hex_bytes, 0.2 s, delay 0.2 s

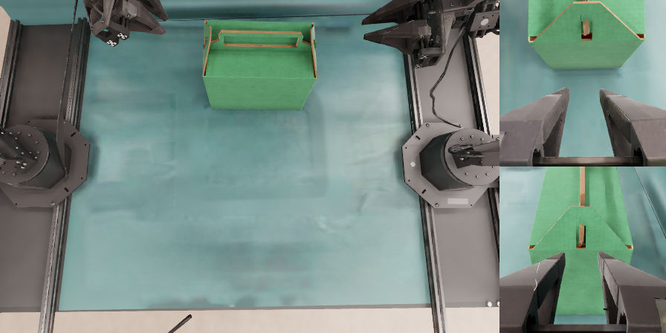R 230 448 339, -97 25 0, 0 0 100, 23. L -147 445 344, 61 79 -1, -1 0 -100, 22. Camera 681, 2 98 19, 100 -2 0

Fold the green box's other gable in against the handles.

800800800800800800ABC7EB8017BE800800800AA3
